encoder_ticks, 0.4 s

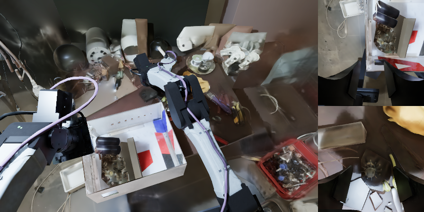R joints 12 162 132 -36 42 56, 592 -187 34, 44 -59 -68, -80 -60 0, 86. L joints -15 74 57 -49 -8 -16, 263 163 234, 43 2 -90, 5 -100 0, 49. Camera -10 -3 797, 54 -14 -83, -26 -97 0
2187,3889,3549,1642,2528,2685,86,1880,2891,2698,1494,1959,1865,49

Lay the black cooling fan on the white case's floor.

2188,3902,3543,1656,2525,2679,86,1880,2891,2698,1494,1959,1865,50
